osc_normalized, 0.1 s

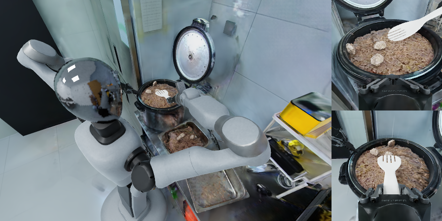R 444 80 359, 29 70 -65, 92 -38 0, 34. L 387 345 289, 62 -49 -60, -63 -78 -1, 0. Camera -105 -402 1019, 50 47 -73, 68 -73 0

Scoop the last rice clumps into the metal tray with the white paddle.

[0.052, 0.108, 0.022, -0.013, 0.014, 0.003, 1.00, 0.000, 0.000, 0.000, 0.000, 0.000, 0.000, 1.00]
